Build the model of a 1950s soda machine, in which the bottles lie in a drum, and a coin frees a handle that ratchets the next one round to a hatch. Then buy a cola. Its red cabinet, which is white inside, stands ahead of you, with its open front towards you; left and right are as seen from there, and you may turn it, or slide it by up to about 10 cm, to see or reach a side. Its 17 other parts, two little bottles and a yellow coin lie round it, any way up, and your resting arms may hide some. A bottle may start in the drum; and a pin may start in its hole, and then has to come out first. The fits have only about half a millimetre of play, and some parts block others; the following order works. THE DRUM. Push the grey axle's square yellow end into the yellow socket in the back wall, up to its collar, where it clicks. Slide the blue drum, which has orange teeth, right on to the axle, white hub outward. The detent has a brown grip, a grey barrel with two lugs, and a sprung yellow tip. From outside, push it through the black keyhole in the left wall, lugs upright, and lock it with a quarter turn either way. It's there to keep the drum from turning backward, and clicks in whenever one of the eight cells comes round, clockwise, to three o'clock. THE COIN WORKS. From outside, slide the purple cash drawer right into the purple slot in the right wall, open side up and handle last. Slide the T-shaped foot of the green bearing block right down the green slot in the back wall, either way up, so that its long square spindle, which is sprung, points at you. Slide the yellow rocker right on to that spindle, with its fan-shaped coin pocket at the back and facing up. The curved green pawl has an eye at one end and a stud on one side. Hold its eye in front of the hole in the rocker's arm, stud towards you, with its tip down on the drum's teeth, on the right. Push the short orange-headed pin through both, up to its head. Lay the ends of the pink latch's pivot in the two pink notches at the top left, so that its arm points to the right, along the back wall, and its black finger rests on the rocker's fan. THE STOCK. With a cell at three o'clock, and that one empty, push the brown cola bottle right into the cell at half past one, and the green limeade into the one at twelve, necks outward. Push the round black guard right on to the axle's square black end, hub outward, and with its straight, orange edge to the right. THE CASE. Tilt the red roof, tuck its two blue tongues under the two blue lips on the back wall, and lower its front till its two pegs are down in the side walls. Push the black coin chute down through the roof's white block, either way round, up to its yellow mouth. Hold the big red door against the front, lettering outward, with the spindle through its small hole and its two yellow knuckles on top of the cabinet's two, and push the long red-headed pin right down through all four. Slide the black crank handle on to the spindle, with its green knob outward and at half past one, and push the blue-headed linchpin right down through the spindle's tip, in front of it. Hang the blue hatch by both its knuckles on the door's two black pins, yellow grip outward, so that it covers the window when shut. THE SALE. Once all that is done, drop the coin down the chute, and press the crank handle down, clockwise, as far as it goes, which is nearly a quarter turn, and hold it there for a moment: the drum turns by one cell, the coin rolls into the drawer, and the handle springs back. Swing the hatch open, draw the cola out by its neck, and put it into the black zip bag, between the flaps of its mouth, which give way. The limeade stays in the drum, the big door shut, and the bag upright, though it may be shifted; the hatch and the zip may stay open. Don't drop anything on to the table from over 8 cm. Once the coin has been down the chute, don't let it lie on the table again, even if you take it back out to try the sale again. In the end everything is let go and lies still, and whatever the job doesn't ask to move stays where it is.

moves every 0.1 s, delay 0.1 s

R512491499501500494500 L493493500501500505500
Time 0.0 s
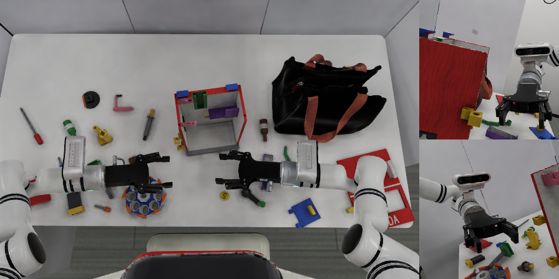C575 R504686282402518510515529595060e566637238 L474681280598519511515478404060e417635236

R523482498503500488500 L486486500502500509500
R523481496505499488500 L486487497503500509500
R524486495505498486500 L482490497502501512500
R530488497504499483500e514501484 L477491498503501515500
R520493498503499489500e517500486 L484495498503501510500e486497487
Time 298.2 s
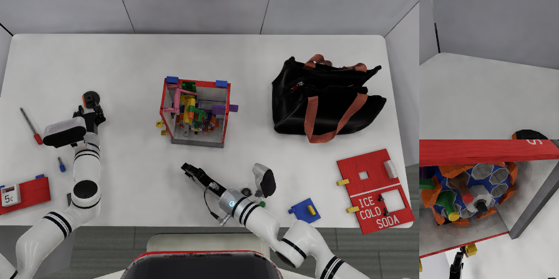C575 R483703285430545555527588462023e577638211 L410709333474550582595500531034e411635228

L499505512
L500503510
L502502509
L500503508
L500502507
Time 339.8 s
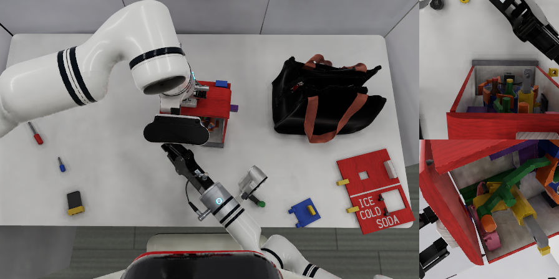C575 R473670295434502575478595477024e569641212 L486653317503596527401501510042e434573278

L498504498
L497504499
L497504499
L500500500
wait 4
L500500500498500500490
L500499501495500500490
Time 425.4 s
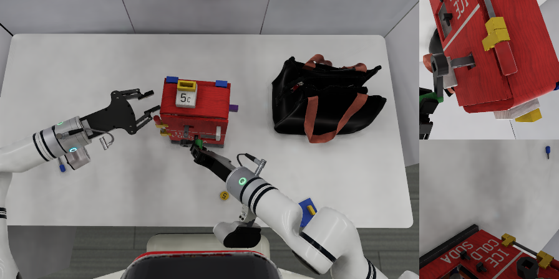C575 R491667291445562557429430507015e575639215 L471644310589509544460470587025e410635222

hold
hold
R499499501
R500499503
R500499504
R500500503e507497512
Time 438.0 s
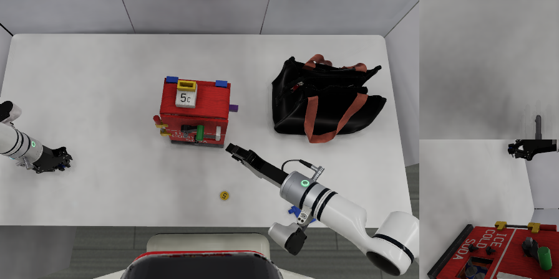C575 R511664288433550555457413525028e606614207 L399708288510599494585495552011e393614242

R505494516496515511500e481516482 L524478501504486490490
R506495519496515512500 L525479502505485489490
R506495523497514511500 L527479502505485488490
R506495525497514512500 L526480501504485488490
R506495529497514512500 L527480503504486487490
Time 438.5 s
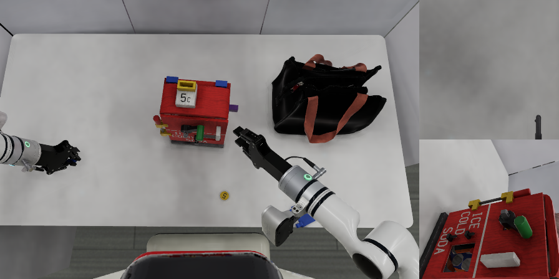C575 R514661298441541569486410542028e595624198 L413695290528595509564474573011e389616230

R506496532497513512500 L529480503503486487490
R505495535498511512500 L525483502502488488490
R504496536498510511500 L522486502502491489490
R503495536498509510500 L519487502502491491490e507511487
R500497521499505506500 L524485503502489489490e509513485
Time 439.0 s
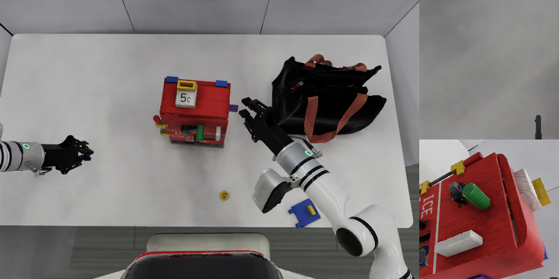C575 R518660315449534579513412546028e584633200 L424686292543587522540460582011e390619222

R498498507 L527484502501488486490
L528483503501487484490
Re504499502 L529482504501488484490
Re504498502 L529484503501488484490
L529484504501488484490
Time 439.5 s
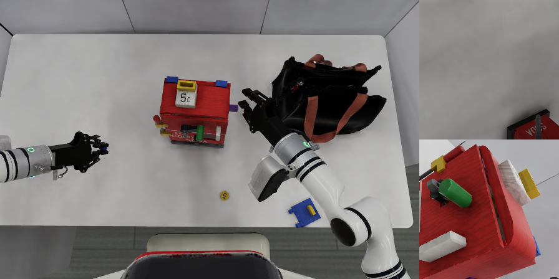C575 R518659318451533580518413547028e582635203 L436679294555576533514452587011e394625215

L529485504500489483490
L529485504500490483490
L529486504499490482490
L529486504499490482490
L528486504499491482490
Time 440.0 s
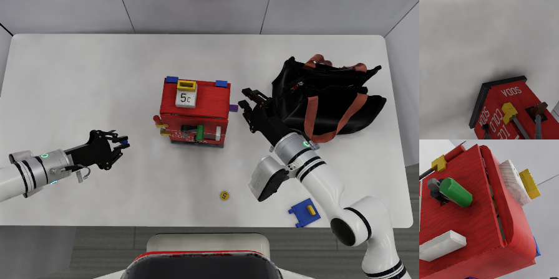C575 R518659318451533580517413546028e582635203 L451672297568557546480454586011e405632207

L528487504499491481490
L529488504498492481490
L529489504498493481490
L528488504498493481490
L528489504498493480490e514503490
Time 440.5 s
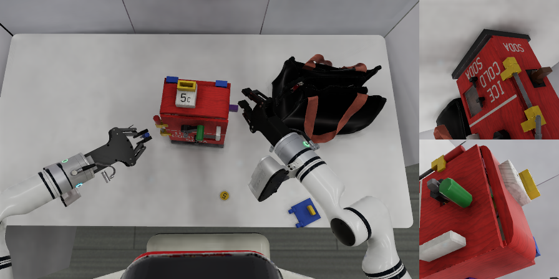C575 R518659318450533580517413546028e582635204 L465666299575536556455466583011e417638202

L528489504498495480490e510501492
L523492504497495482490
L515493503499497488490
L515493502499498489490e502500498
L513494503499498489490e498499498
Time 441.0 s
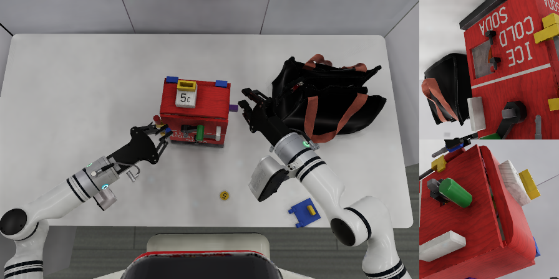C575 R518659318450533580517413546028e582635204 L476663301578517560442482580011e425639200

L509496501498498492490
L507496502499498493490
L509495502500499493490
L509495502499499493490e492498501
L508494502499499494490e487497501
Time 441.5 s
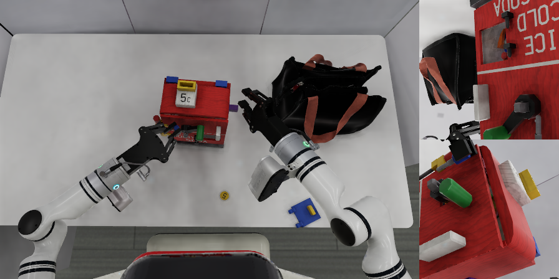C575 R518659318450533580517413546028e582635204 L482661302578507563438493578011e426640200

L503498501499500496490
L503498501500500496490
L506496501500500495490
L506495502500499495490e495499502
L503496501500499497490e492498501
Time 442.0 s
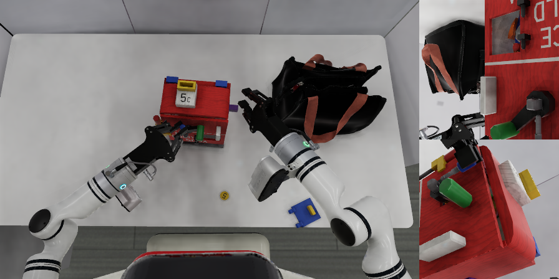C575 R518659318450533580517413546028e582635204 L485660302578501563437498578011e424639201

hold
L498499501
hold
hold
hold
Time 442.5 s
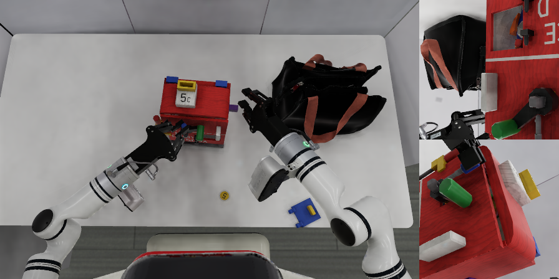C575 R518659318450533580517413546028e582635204 L485660302577500564437499577011e422639201

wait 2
L500502500
L500504500500500499490
L500505500
L500503501e492499503
L500502501e489498503
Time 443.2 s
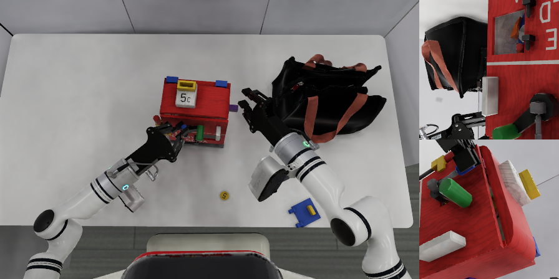C575 R518659318450533580517413546028e582635204 L485661302577500564436500577011e422639202

L499503501
L499504501
L501503500
L501504500
L500505501e493499504
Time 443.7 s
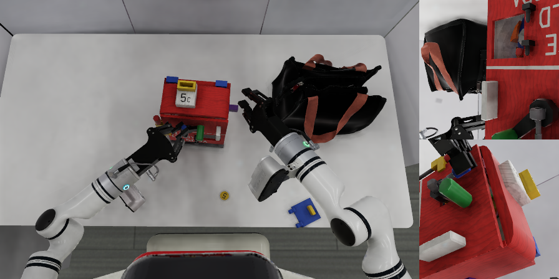C575 R518659318450533580517413546028e582635204 L485663302577500563437500577011e420639203

L500506501e492498505
L499506501
L500505501
L500505500
L500505500
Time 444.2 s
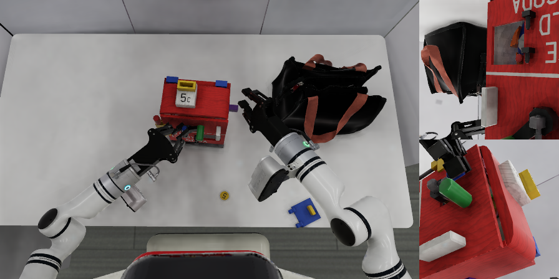C575 R518659318450533580517413546028e582635204 L485665302577500563437500577011e418638204

L500503501e494499504
L500502501e492498504
L500502501
hold
hold
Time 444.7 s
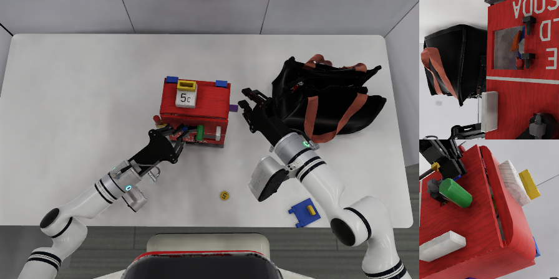C575 R518659318450533580517413546028e582635204 L485667302577499563437500577011e417638206

hold
hold
L500501500500499500514
L499501500500499500511
L500501500500500500508
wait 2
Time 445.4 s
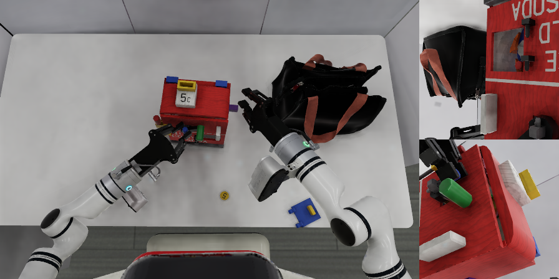C575 R518659318450533580517413546028e583634204 L485667302577500564436500577021e417638205

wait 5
R510508491495496497500 L495500497
R520516483490493494500 L491500493
R521516486491494493500 L491501494
R521516486491493493500 L489498490502505503500
R522518482490491493500 L485494484504509506500
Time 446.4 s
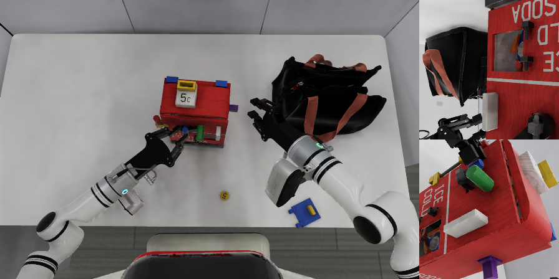C575 R523664313447544572508418557028e595626208 L483667300578499562438499578021e415637204

R522516485492493493500 L485495487503508506500
R523516486491494494505 L493498493501504503500
R524518483489492494505e532443531 L499500498
R524515487491494494500e524449529
R526513489492495493500
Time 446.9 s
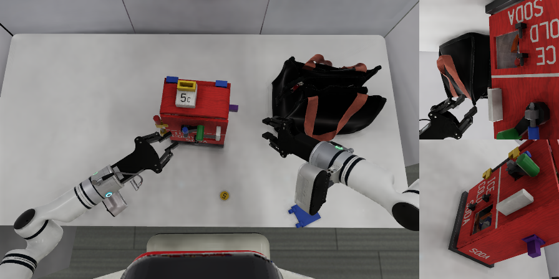C575 R533673304443561555492429570032e611606218 L478665296583502556444494583021e409635205

R525516484490492493500
R522515487490494495500
R521514486490495496500
R522517482489492495500
R520515485490494496500
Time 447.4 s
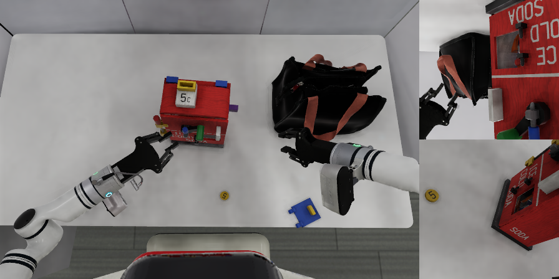C575 R542679297443573539477441577032e615595224 L478665296583502556444494583021e409635205

R519513486491494496505
R522516482489492495505
R519514486491494496500
R517514486491493497500
R520517480489491496500
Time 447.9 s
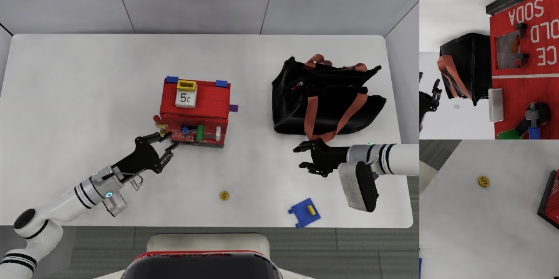C575 R554688289447583516461459582037e613594230 L478665296583502556444494583021e409635205

R517513485490494496500
R516513485490493497500
R520516482489491496500
R517514484491493497500
R515512486491493497500e489513516
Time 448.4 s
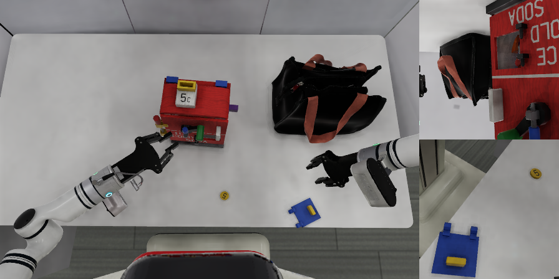C575 R565696280453588494446477581037e610597239 L478665296583502556444494583021e409635205

R517514484490493497500
R515514485491493497500
R507508491494496499500
R505506493495497499500
R507506492495497499500
